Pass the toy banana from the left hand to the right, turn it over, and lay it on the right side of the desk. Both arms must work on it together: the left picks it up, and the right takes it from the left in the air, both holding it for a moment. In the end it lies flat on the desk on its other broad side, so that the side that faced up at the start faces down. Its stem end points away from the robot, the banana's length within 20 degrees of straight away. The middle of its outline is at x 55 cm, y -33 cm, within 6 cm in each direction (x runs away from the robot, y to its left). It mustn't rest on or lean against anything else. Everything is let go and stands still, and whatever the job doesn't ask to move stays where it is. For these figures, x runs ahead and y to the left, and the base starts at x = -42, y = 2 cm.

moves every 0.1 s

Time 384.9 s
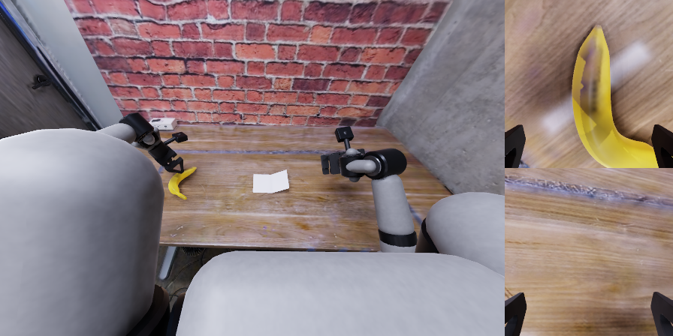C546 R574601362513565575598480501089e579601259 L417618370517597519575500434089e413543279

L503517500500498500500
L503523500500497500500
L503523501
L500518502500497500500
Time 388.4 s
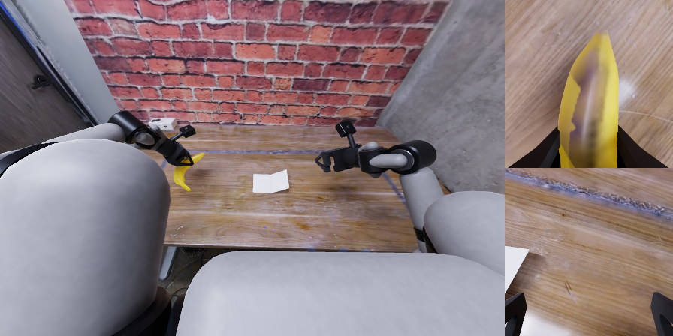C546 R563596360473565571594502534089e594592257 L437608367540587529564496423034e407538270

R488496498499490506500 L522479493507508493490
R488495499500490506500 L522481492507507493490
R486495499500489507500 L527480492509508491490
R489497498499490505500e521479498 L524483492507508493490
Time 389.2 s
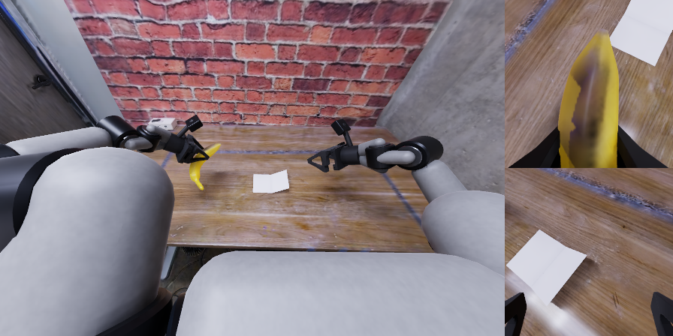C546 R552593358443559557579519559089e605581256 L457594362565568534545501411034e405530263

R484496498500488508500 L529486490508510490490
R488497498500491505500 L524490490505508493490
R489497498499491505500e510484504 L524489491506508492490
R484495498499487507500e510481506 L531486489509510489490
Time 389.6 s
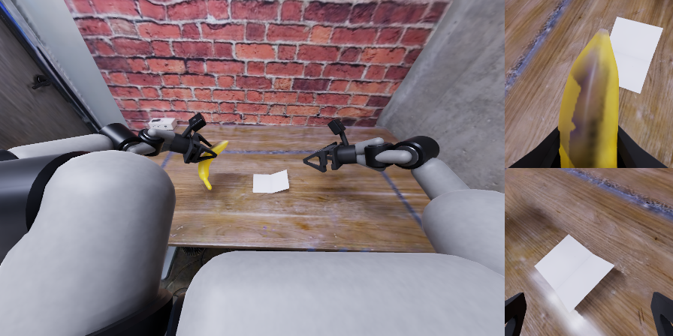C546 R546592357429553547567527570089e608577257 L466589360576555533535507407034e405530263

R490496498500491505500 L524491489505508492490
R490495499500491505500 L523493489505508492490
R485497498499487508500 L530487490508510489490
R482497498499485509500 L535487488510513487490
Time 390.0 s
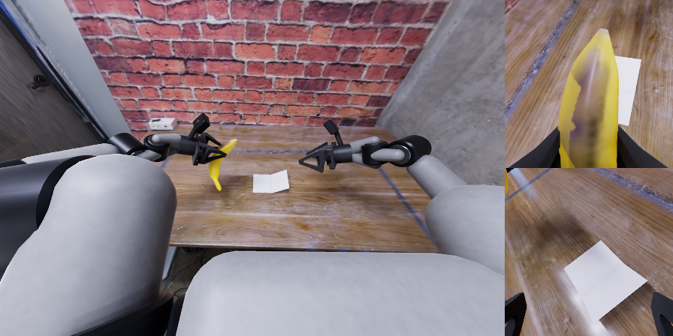C546 R540592356417545533551535579089e609574260 L476585356587541528525512404034e405534263

R483494498500486508500 L536488487510513487490
R482493498501485509500 L534488488510513487490
R482494498501485509500 L531488491511512488490
R481494498500485509500 L529488492511512488490
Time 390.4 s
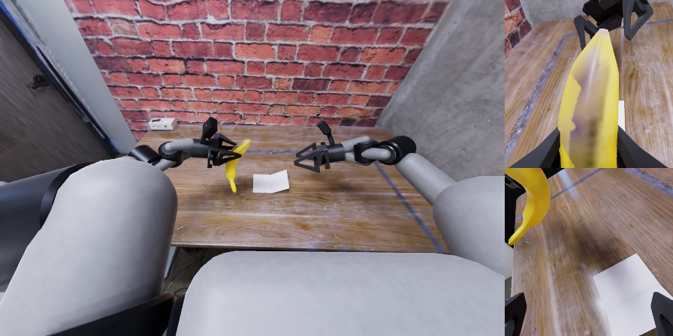C546 R532591354407535514528541587089e608572265 L489581352596522516511523403034e406546265

R480493498500485510500 L529489491510513487490
R481492499500486510500 L528489492510512487490e514545508
R481494498500486509500 L526490492510511487490
R488494499501491506500 L517494494507508491490
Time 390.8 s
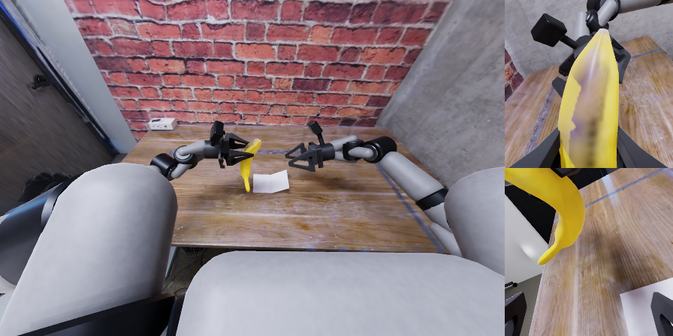C546 R525591352403522496506544590089e604573271 L499577349600504503502534406034e411562269

R489494500501492506500 L514496496506507493490
R489496499500491506500 L515494495507507493490
R487497498500491506500 L516493495507507492490
R491496499501494504500 L512495496504506495490
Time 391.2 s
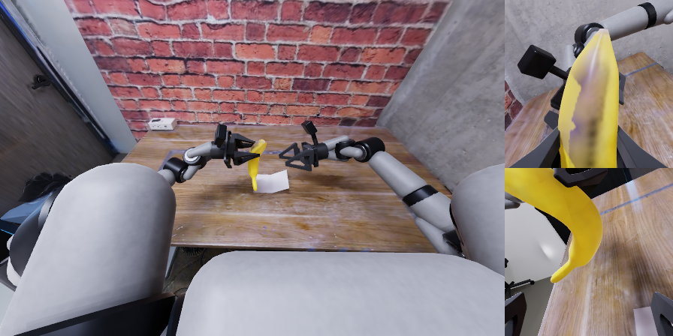C546 R521590352402515485493544589089e600575275 L503576348600495495497542409034e416570271

R495496500501496503500 L509498497503504497490
R496497500501496502500 L509497497503504497490
R495498499500496502500 L509496496504504496490
R495498499500496503500 L510496496503504496490
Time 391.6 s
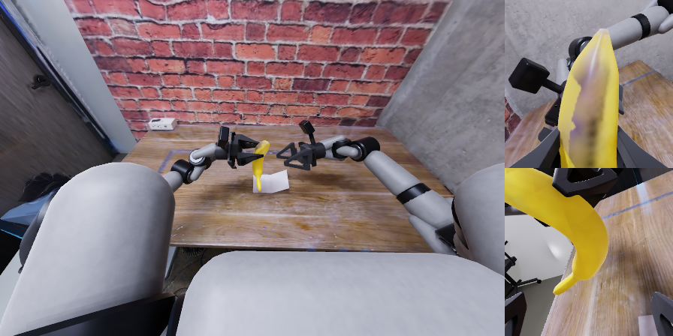C546 R519589351403511479486544589089e598575277 L506576347599489490496546411034e420574273

R496498499500495503500 L509495497503504497490
R496499499501496502500 L508497497503504498490
R497497500 L505497498503502499490
R499497500e502493503 L503497498
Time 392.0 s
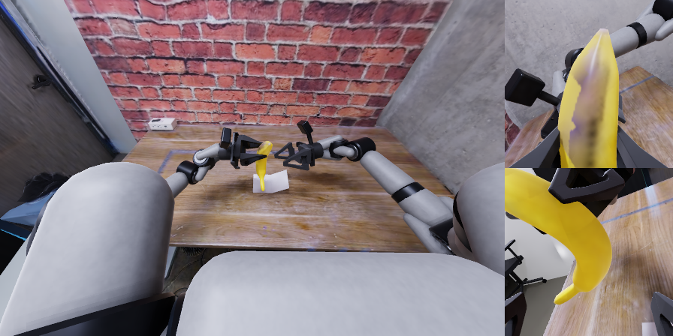C546 R518590351403510476482543588089e597575279 L508576346598487487495547412034e422576274

Re502493502 L502497498
R501498501 L502497499
R502499502 L502497498
L502497499
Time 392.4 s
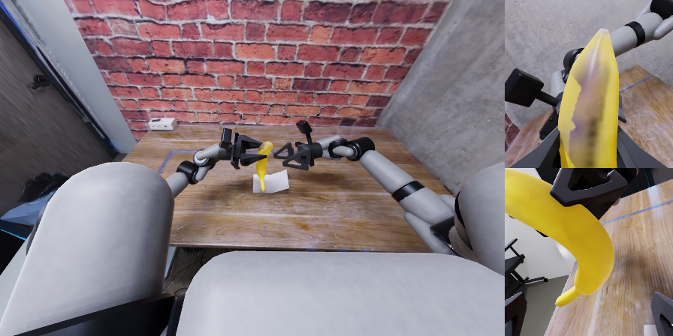C546 R518589351404509475481543588089e597574279 L508576346598488487494548412034e422576274

L501497499
L501497499
L500498499
hold
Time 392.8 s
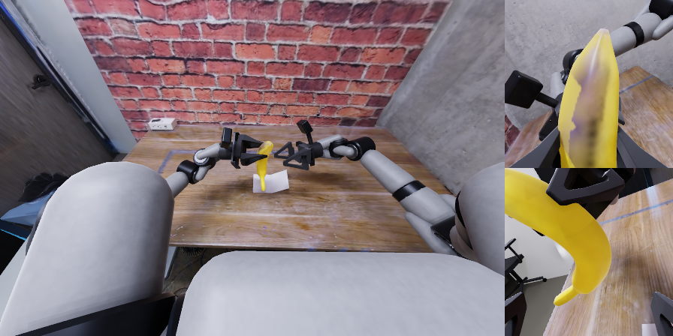C546 R518589351403510476482543589089e597574279 L509575346598488486494548413034e422576274

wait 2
R490502498501498500500
R480505496502497500500
R475505495502497500500
R476502495502498500500
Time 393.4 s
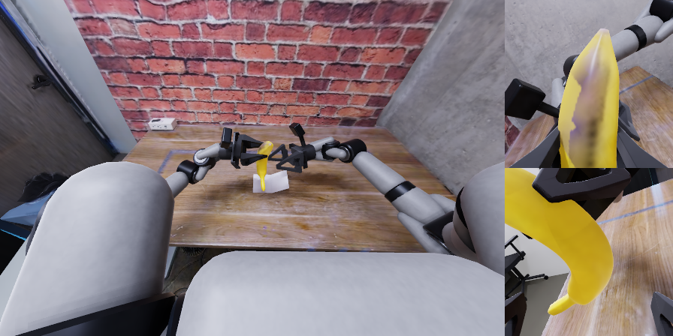C546 R511592350404510473480542589089e595576281 L509575346598488486494548413034e422576274

R481500496503498500500
R484501497
R487499497
R489499497
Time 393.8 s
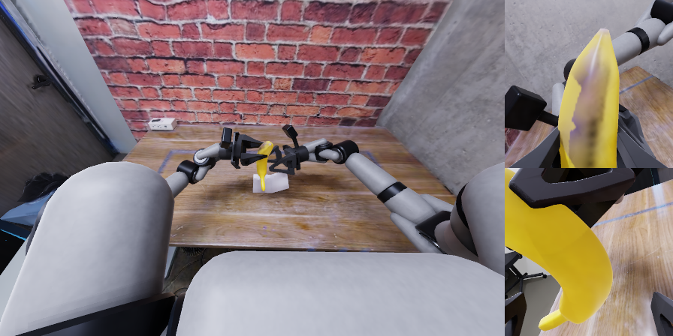C546 R507592349404511473479540589089e593577282 L509575346598488486494548413034e422576274

R491499497e499497502
R490501497e499498502
R492499498
R492498499
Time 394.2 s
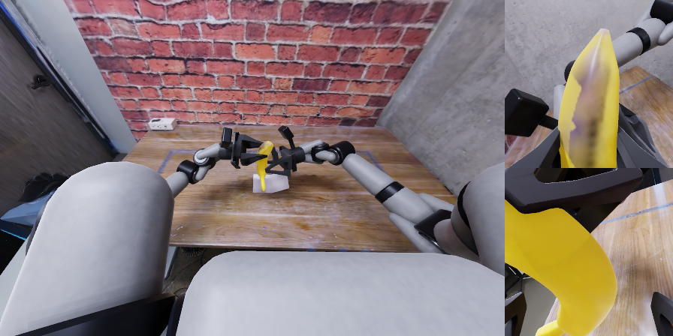C546 R504593348405511472479540589089e593577282 L509575346598488486494548413034e422576274

R492498498
R494498498500499500460
R497499499500499500460
R498498499501499500460
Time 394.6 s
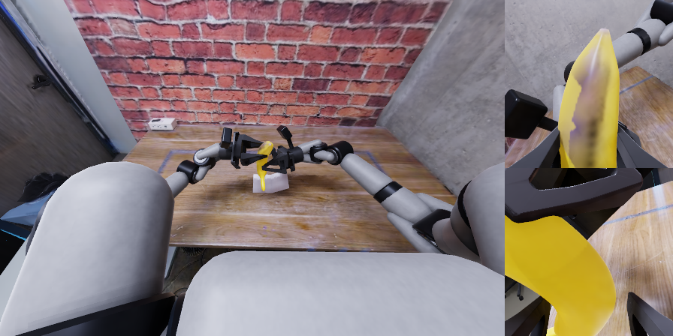C546 R503593348405511472478540589047e592577282 L509575346598488486494548413034e422576274

R498499498500499500460
R499500500500500500461
R499500500500500500466
R499499500500500500466
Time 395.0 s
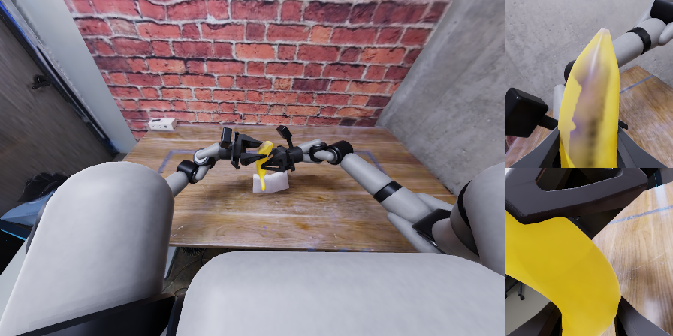C546 R502593347405511472478540589035e592577282 L508575346598488487494548413034e422576274

R499499500500500500466
R499500500
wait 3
L501499500499500500523
L501499500499501500523
L501499500500501500520
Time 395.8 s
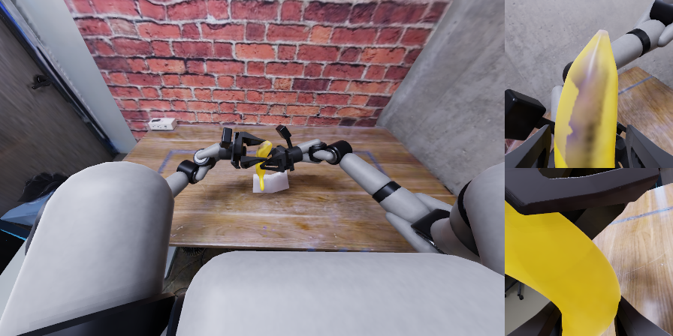C546 R502592348405511472478539589035e592577282 L509575346598488486493548413053e422576274

hold
hold
hold
hold
R508498502 L491502501500500500535
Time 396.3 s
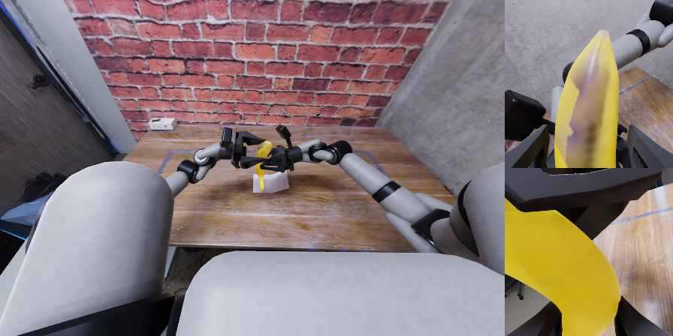C546 R502592348405511472478539589035e592577283 L509575346598488485493548413061e422576274

R516497504 L483502502500500500535
R526497506505497497490 L473503504500499500522
R531498508509494494490 L468505505
R533497509513491491490 L466507504
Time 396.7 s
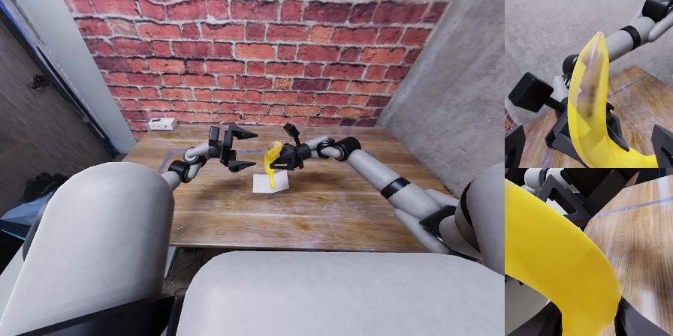C546 R511593349407518467474534590035e594573283 L499575348598487485493549413089e421575273

R533495509515489491490 L467507503
R532497508515489490490 L472506503
R532498509515489490490e508468510 L477505503
R533498508515489490490e508466510 L488503500
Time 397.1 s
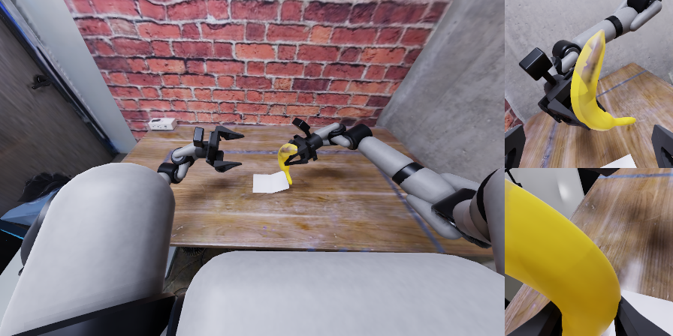C546 R523593352417537459464520591035e597564287 L489577349598488485493548413089e419574273

R535497508515489490490 L495502500
R534498507515489490490 L499501499
R533501506514489490490 L499501499
R534502506514489489490e502456509 L499501499
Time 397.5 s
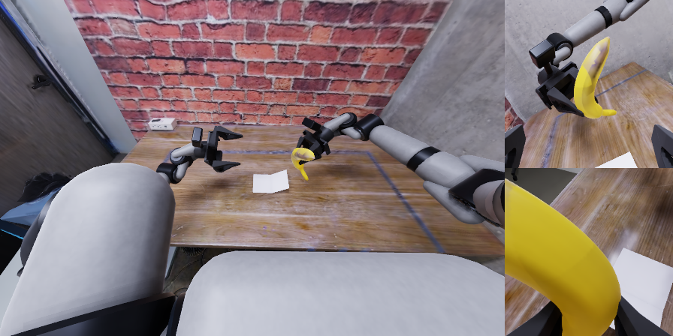C546 R536595354430556456452508587035e598553290 L489577349598488486493548413089e419573273

R535499508515489489490 L499501499
R534495510516490490490
R533499509515489490490 Le498493502
R534505505514489490490e497479503 Le498492503
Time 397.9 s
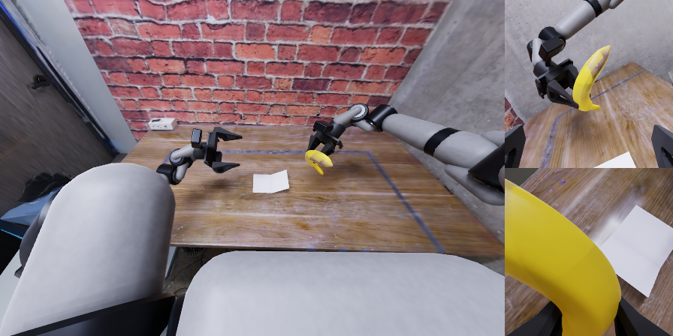C546 R550596357445574461440498580035e598542292 L488578348598488485493548413089e419573272

R533505506514489490490
R530504507515489490490 L499497502
R531506507515489490490 L500498501
R533508506514490490490e499486500
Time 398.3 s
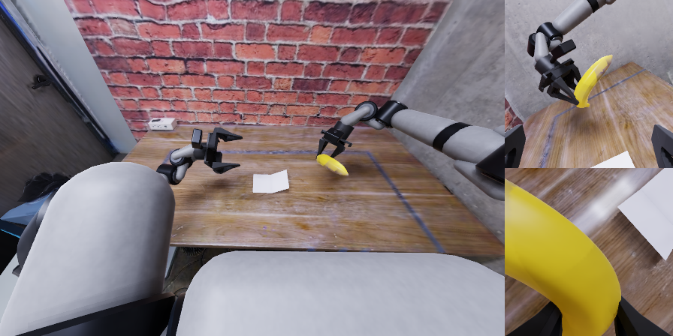C546 R561600359462587469427492568035e598538291 L488578349598488485493548413089e418572273

R533509506514490491490e498484500
R531509506514489490490
R529508507515489490490
R529512505515489491490
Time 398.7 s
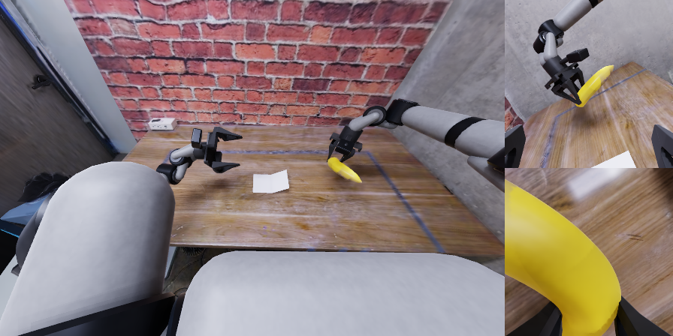C546 R574604362479597484417491555035e599535290 L488578349598488486493548413089e418572273

R528515504514489491490 Le498493503
R526520502513489491490e509502490 Le498493503
R523525500512489491490e511504488
R521525499513489491490 L499498501
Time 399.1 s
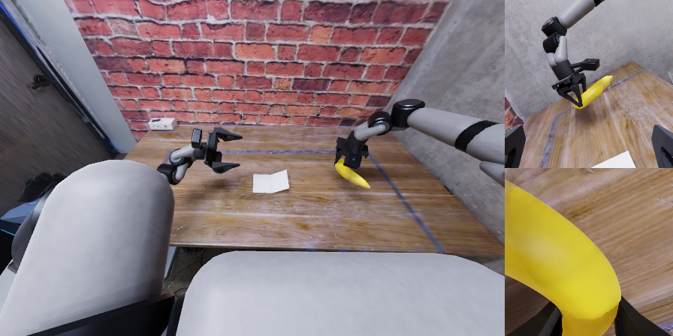C546 R583612364494600503408493539035e603536287 L488578349598488486493548413089e418571273

R519527499513489491490
R517527500511492492490
R514526499508494493490
R508519499506496496490
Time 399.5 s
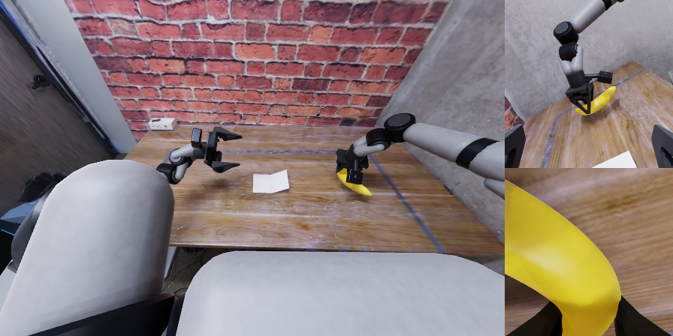C546 R589622364503598517404499527035e607541282 L488577349598488486493548413089e418570274

R505515499503498498490
R505512500
R503512501
R501510501 Le499494503
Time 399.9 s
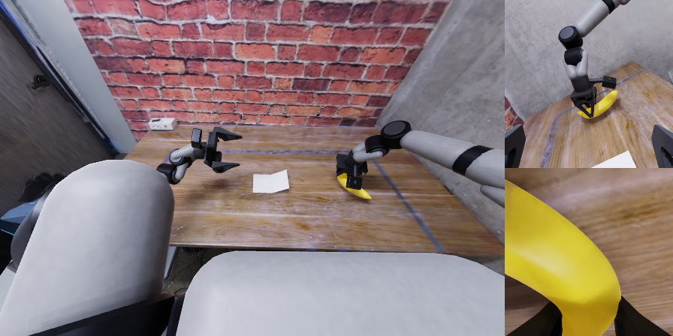C546 R590627364505598519403500525035e607543281 L488578349598488486493548413089e418570274

R500508500 Le499493503
R500506501
R500507502 L500498501
R500508501
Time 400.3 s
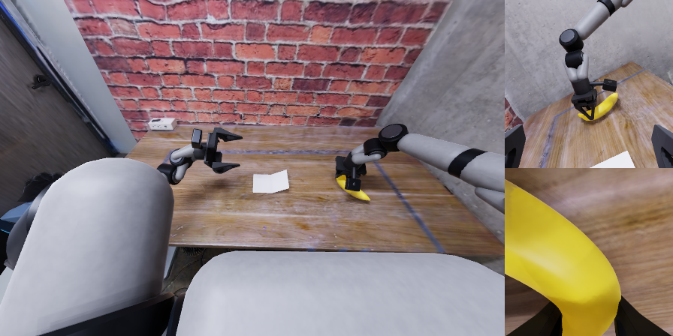C546 R591629364505598519403500525035e606545282 L488578349598488486493548412089e418569274

R499508500
R500504500
hold
hold
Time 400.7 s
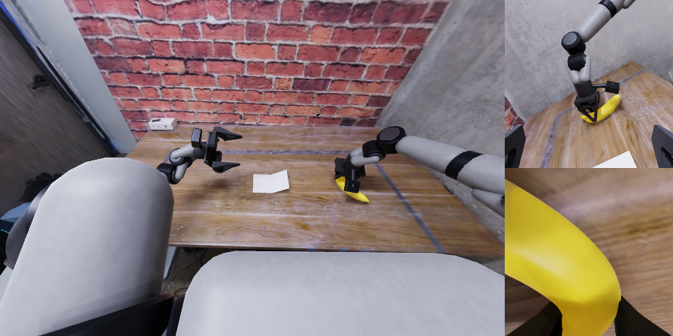C546 R590631364505598519403500525035e606546282 L488577349598488486493548413089e418569274

hold
hold
hold
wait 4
R499500500500500500522
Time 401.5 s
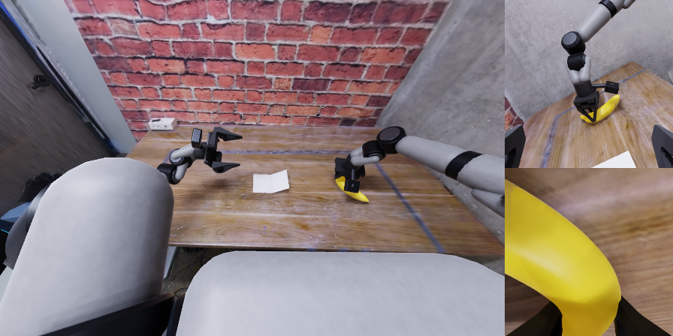C546 R590631364505598519403499526035e606546282 L488578349598488486493548413089e418569274

R500500500500500500522
R500500500500500500520
hold
hold
